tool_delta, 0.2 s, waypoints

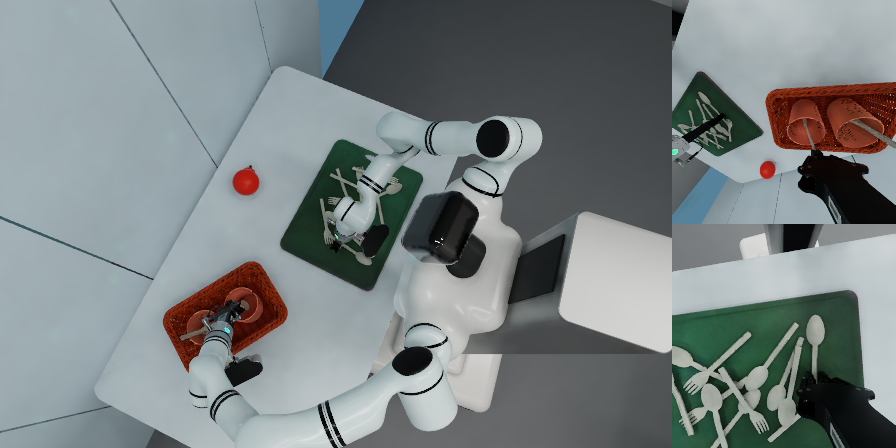R 12 1293 325, -6 100 4, -57 0 -82, 17. L -275 1139 122, -10 84 54, -87 18 -45, 1. Camera 1312, 0 96 29, 100 0 0

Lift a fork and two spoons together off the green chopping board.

R500500500500500500483 L501501502500500500516
